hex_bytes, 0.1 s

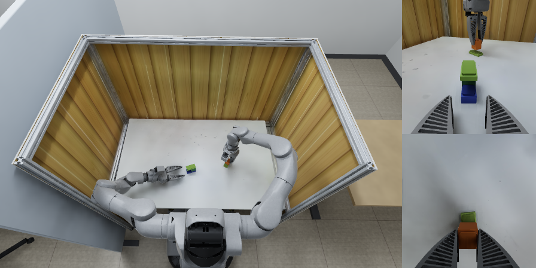R 206 1355 640, 1 100 0, -82 1 58, 32. L -118 1378 565, 87 38 31, 33 0 -94, 56. Camera 1416, 1 85 53, 100 -1 0

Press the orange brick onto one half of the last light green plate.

81B7FD8167F18117DFFFF800800800800800800837
